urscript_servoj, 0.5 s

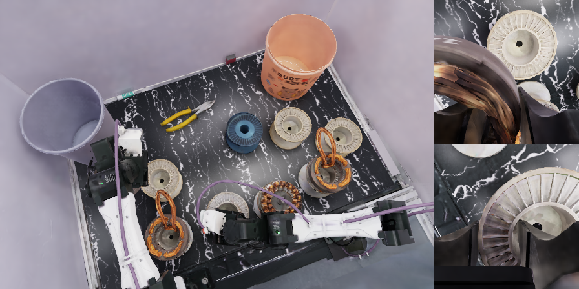R joints 74 99 74 -25 5 8, 134 119 127, 27 60 -75, 90 -43 -2, 40. L joints 2 99 104 -73 10 20, 359 303 225, 39 -16 -90, -35 -94 2, 34. Camera 122 145 1045, 29 -11 -95, -33 -94 0
servoj([1.2926, 1.7202, 1.2918, -0.4301, 0.0953, 0.1431]) # right
rq_move(140) # right
servoj([0.0373, 1.7265, 1.8113, -1.2726, 0.1762, 0.3527]) # left
rq_move(155) # left

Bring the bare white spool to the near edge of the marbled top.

servoj([1.3432, 1.7274, 1.1161, -0.2256, 0.1613, 0.1852]) # right
rq_move(255) # right
rq_move(255) # left
